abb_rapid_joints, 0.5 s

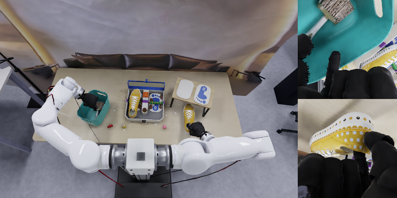R joints -121 12 45 -114 -24 16 -56, 254 -331 99, 8 42 -90, -100 3 -7, 5, tips -33 -142 189, -15 -147 186, -42 -128 96, -29 -131 86, -8 -124 83. L joints 0 -31 25 -63 122 -31 85, 432 368 169, 2 26 -97, -8 -96 -26, 38, tips -22 128 202, -13 171 188, -28 134 93, -16 135 89, 2 128 78. Camera -147 -24 1279, 49 -2 -87, -2 -100 1
T_ROB_R: MoveAbsJ [-121.2,12.1,45.1,-114.0,-24.4,16.2,-55.7], vmax, fine, tool0;
T_ROB_R: g_MoveTo 5.1;
T_ROB_R: Set_thumb [-33.4,-142.3,189.3];
T_ROB_R: Set_index [-15.2,-146.8,186.4];
T_ROB_R: Set_middle [-42.1,-127.9,96.2];
T_ROB_R: Set_ring [-28.7,-131.2,86.1];
T_ROB_R: Set_little [-8.1,-124.0,83.5];
T_ROB_L: MoveAbsJ [0.3,-31.4,25.3,-62.7,122.3,-30.9,85.4], vmax, fine, tool0;
T_ROB_L: g_MoveTo 37.6;
T_ROB_L: Set_thumb [-21.7,128.3,202.1];
T_ROB_L: Set_index [-13.5,171.2,188.4];
T_ROB_L: Set_middle [-28.3,133.9,93.0];
T_ROB_L: Set_ring [-16.0,135.4,89.3];
T_ROB_L: Set_little [2.2,127.9,77.9];

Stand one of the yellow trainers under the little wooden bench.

T_ROB_R: MoveAbsJ [-118.7,3.4,52.1,-95.5,-26.9,-2.3,-52.3], vmax, fine, tool0;
T_ROB_R: g_MoveTo 0.0;
T_ROB_R: Set_thumb [-33.4,-142.3,189.4];
T_ROB_R: Set_index [-15.3,-147.1,186.7];
T_ROB_L: g_MoveTo 39.8;
T_ROB_L: Set_thumb [-21.3,128.6,202.0];
T_ROB_L: Set_index [-13.3,170.8,188.2];
